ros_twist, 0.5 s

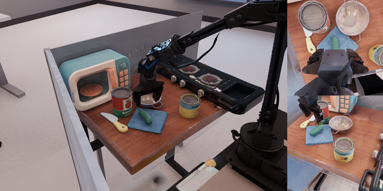R 308 76 91, 25 -7 -97, -29 -96 -1, 56. Camera -110 466 482, 62 -56 -55, -68 -74 -1

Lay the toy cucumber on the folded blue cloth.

finished: true
